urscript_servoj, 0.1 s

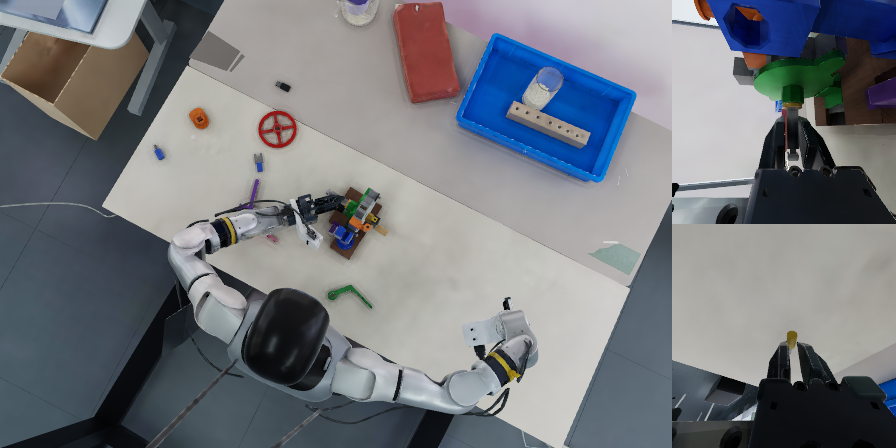R joints -35 -85 33 43 -31 -64 54, 218 -393 74, 11 -10 -99, 81 58 3, 10. L joints -35 52 -60 5 34 -10 20, 324 39 76, 66 -74 -12, -13 4 -99, 12. Camera 49 -72 1468, 16 7 -98, 40 -91 0
servoj([-0.6044, -1.4875, 0.5807, 0.7468, -0.5496, -1.1168, 0.9379]) # right
rq_move(225) # right
servoj([-0.6062, 0.9130, -1.0498, 0.0840, 0.5895, -0.1661, 0.3432]) # left
rq_move(218) # left

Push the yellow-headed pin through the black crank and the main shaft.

servoj([-0.5542, -1.5647, 0.5675, 0.6068, -0.2278, -1.0321, 1.1187]) # right
rq_move(255) # right
servoj([-0.5901, 0.8804, -1.0661, 0.1282, 0.6683, -0.1462, 0.4387]) # left
rq_move(255) # left
